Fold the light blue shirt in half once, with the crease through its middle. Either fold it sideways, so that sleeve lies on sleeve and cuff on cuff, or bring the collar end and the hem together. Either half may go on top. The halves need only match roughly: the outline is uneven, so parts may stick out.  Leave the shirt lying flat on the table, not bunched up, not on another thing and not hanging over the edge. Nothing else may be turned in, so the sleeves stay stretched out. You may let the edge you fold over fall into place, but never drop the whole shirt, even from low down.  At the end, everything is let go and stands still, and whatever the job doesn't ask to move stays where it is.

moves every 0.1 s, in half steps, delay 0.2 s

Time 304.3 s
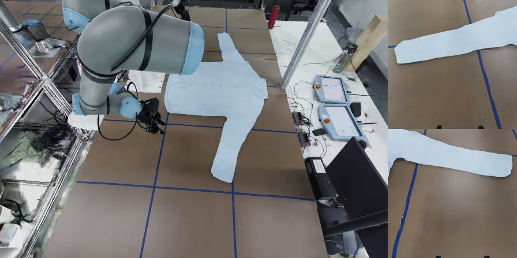C554 R458708405557582499495502400044 L491707656559580491483502402044

R436548677498494462500 L368552316488508464500
R436552679498494460500 L368556314488508464500
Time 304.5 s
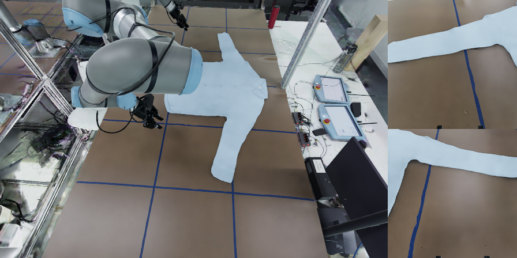C554 R454711415564577499496502400044 L484710646565575489481502402044

R440560679498496460500 L372564314488508464500
R444566677496496458500 L374570315488508462500
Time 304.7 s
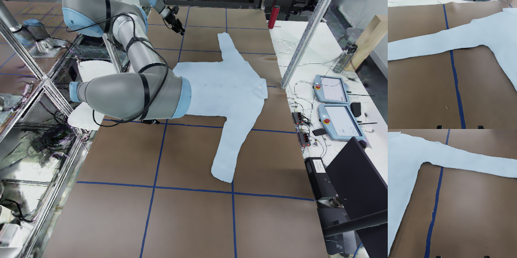C554 R449715425569572500498502400044 L476714635570570487480501402044

R451572668496496460500 L384578325490508464500
R457576660496496462500 L395580335491506466500
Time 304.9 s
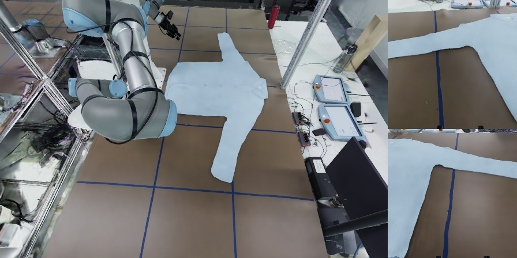C554 R446719435575566500499502400044 L469718624575564484479501402044

R466574638499496468500 L414578356493506472500
R475572619499498472500 L430576375493504476500
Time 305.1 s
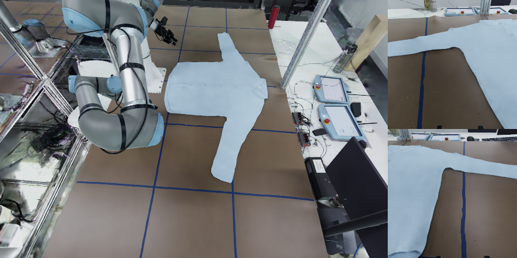C554 R443723445581559500499501400044 L462723614580558482478500403044

R484562591499498478500 L450564404495504480500
R491552566499498482500 L465552429495502486500
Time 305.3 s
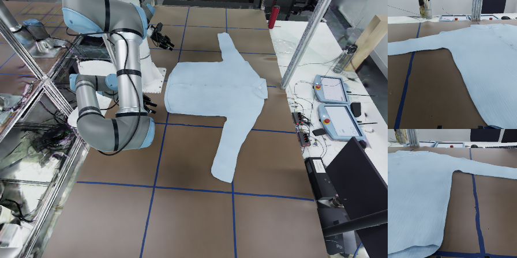C554 R441728453584554501500500400044 L457728606583553480477500403044

R496536542499498488500 L480534455498502490500
R499522526500500492500 L489522472498502494500
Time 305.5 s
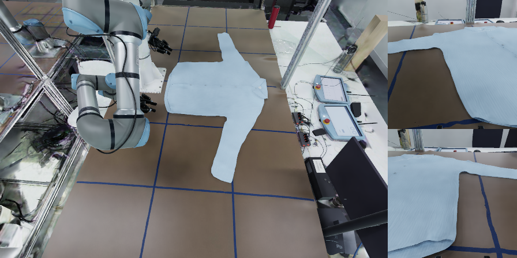C554 R440732458587550501501500400044 L454732600584549479476500403044

R501512514 L495512486
R500506508 L498506492
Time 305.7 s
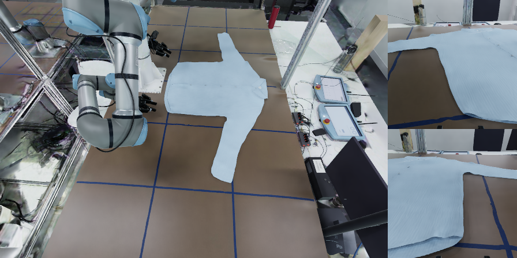C554 R440734460588548501501500400044 L453734598585548478475500403044

R500502504 L500502496
hold
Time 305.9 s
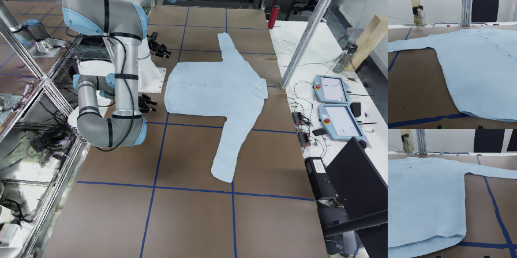C554 R440734461588547501501500400044 L453734597585547478475500403044

hold
hold
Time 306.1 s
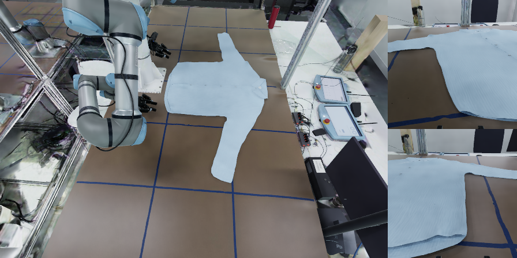C554 R440734461588547501501500400044 L453734597585547478475500403044

hold
R516502499 L516502495
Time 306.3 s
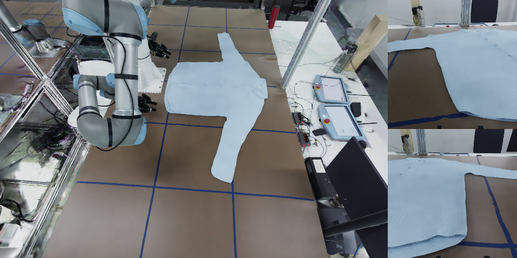C554 R440734461588547501501500400044 L453734597586547478475500403044

R532504497 L532504493
R556508496 L558508487
R578512491 L579512484
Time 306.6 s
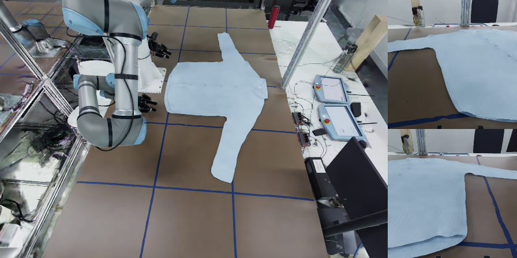C554 R440734461588547501501500400044 L454734596585547478475500403044

R596516490 L597516480
R608518487 L609518477
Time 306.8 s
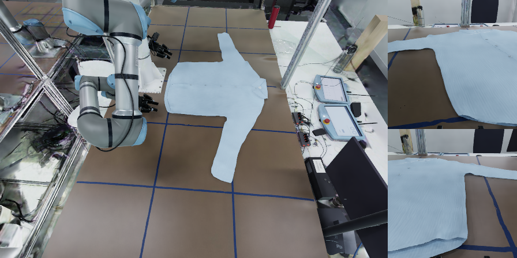C554 R444735461588547500500500400044 L457735595586547478475500403044

R606520489 L607520477502498500500
R602520489 L603522479
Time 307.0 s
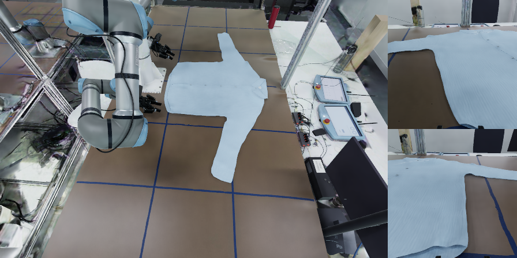C554 R450736461588547500500500400044 L463736594586547478475500403044

R584516490 L583518482
R568514491 L567518485
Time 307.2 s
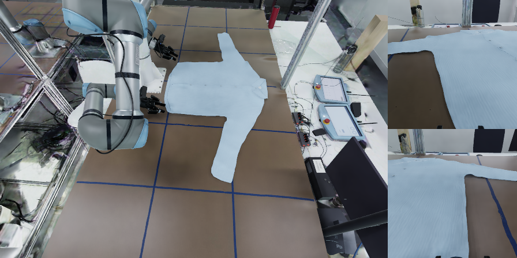C554 R456738460588547500500500400044 L470737593586547479476500403044

R546508492 L544512490
R528506495 L526508495
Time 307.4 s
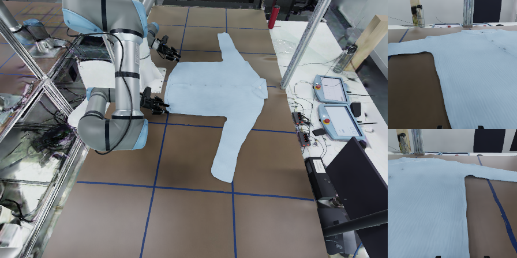C554 R461739460588547500500500400044 L475738592586547479476500403044

R516502495 L514504497
R508502496 L506502500
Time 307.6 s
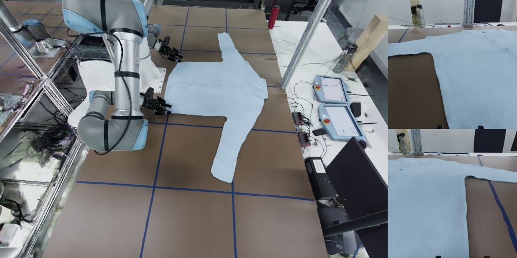C554 R463739459588547501501500400044 L477739591586547479476500403044

R504500498
hold
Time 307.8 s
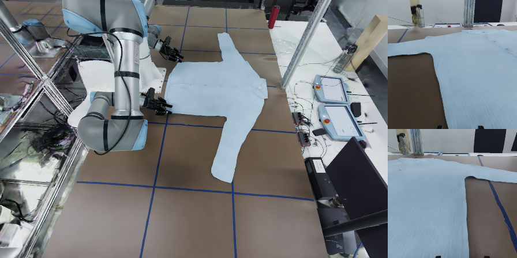C554 R464739459588547501501500400044 L478739591586547479476500403044

hold
hold
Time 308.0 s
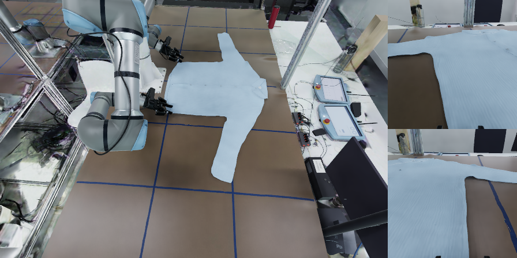C554 R464739459588547501501500400044 L478739591586547479476500403044

R502502498 L500504500
R502504498 L500506500
R502506498 L500508500
R500506498 L500506500
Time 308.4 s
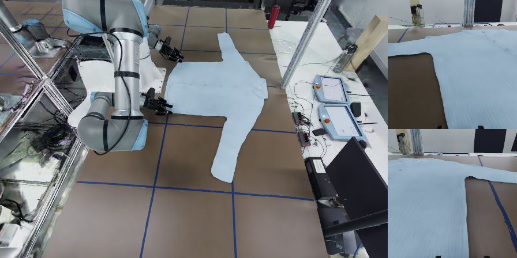C554 R464740459588547501501500400044 L478740591586547479476500403044

R500506498 L500506500
R500506500 L500506500
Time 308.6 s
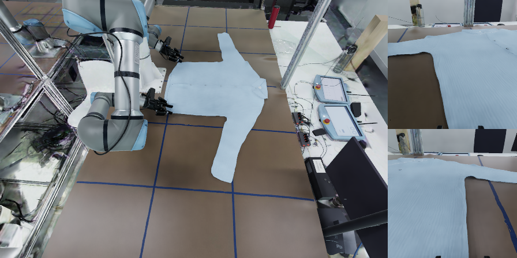C554 R464740459588547501501500400044 L478740591586547479476500403044

R500508500 L500508500
R500506500 L500508500
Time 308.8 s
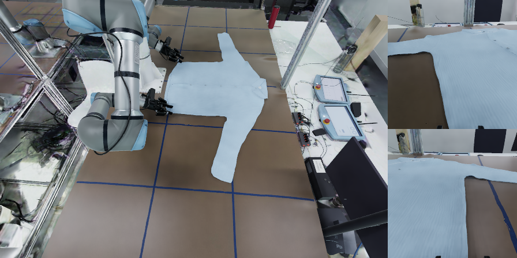C554 R464740459588547501501500400044 L478740591586547479476500403044

R500508502 L500508498
R500508502 L500508498
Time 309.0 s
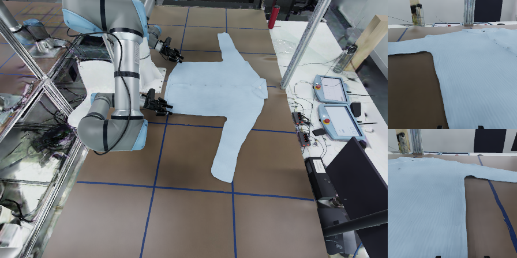C554 R464741459588547501501500400044 L478741591586547479476500403044

R500508502 L500508498
R500506502 L500506500
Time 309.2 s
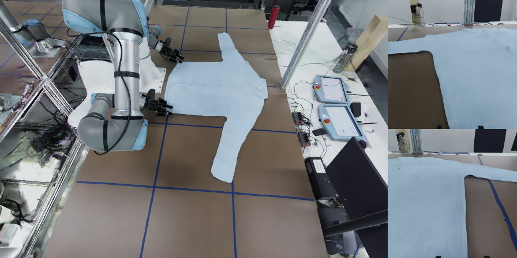C554 R464741459588547501501500400044 L478741591586547479476500403044

R498506502 L500506500
R498508502 L500506500
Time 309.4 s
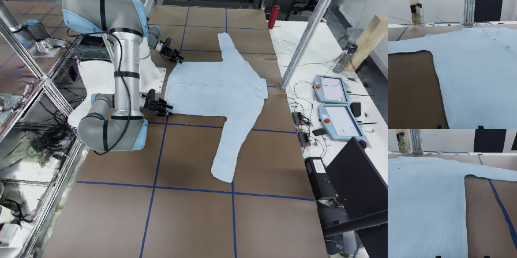C554 R464742459588547501501500400044 L478742591586547479476500403044

R498508502 L500508500
R500508502 L500506500
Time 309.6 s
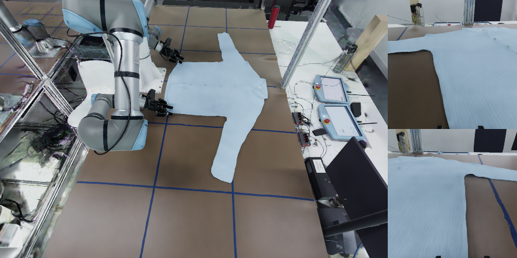C554 R464742459588547501501500400044 L478742591586547479476500403044

R500508502 L500508500
R500508500 L500508500
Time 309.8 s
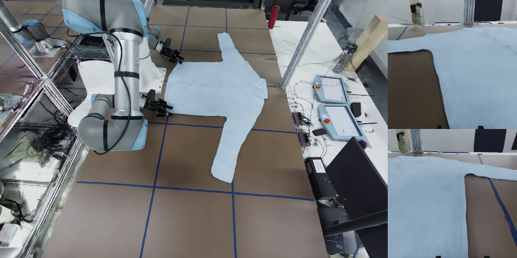C554 R464742459588547501501500400044 L478743591586547479476500403044

R500508500 L500508500
R500506500 L500506500
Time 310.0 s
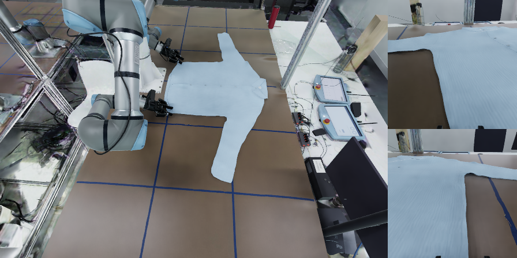C554 R464743459588547501501500400044 L478743591586547479476500403044

R500506502 L500506500
R500506502 L500506500
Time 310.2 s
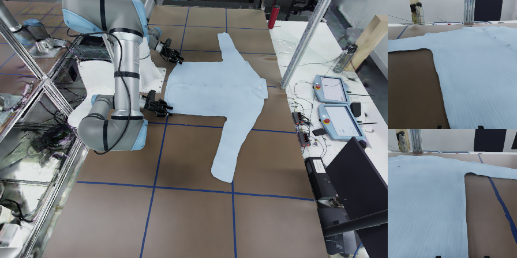C554 R464743459588547501501500400044 L478744591586547479476500403044

R500508502 L500508500
R500500500 L500500500
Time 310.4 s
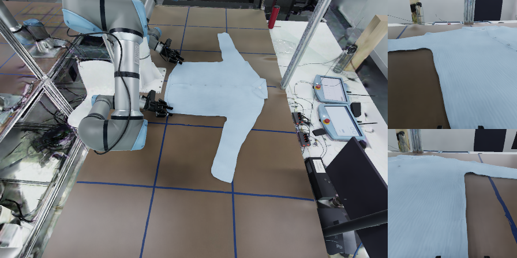C554 R464744459588547501501500400044 L478744591586547479476500403044

R500500500 L500500500
R500496500
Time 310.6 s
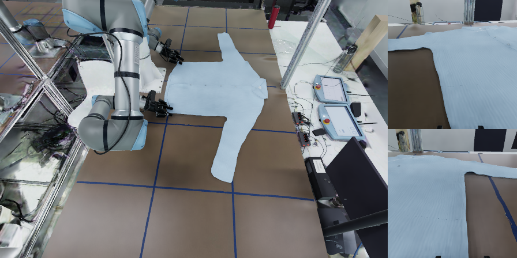C554 R464744459588547501501500400044 L478744591586547479476500403044

R500494500
R500492498
